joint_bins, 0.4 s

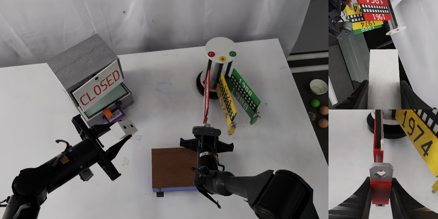R joints 46 109 -40 75 -48 -29, 370 -153 79, 85 -18 -49, -22 -98 -2, 19. L joints -8 65 -50 -77 43 -74, 284 93 333, 57 -77 -29, 81 48 33, 34. Camera 3 7 944, 47 -3 -88, -11 -99 -2

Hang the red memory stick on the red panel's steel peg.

128 128 128 128 128 128 0 128 128 128 128 128 128 0
